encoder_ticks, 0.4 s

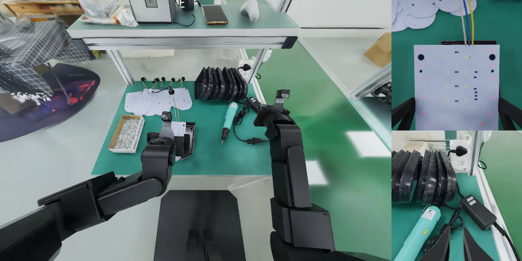R joints 3 5 -3 -113 -5 -1 42, 551 -240 149, 93 -2 -37, -2 -100 0, 14. L joints 14 -26 -66 123 -10 65 -83, 428 114 114, 68 -1 -74, -5 -100 -3, 91. Torso joints 20. Base. Camera 217 26 537, 50 0 -87, 0 -100 0
2079,2107,2017,767,1990,2041,2521,14,2204,1747,1299,3447,1933,2786,1099,91,20,0,0,2048

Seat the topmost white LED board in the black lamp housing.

2079,2107,2017,767,1990,2041,2521,15,2176,1776,1324,3405,1976,2769,1107,81,20,0,0,2048
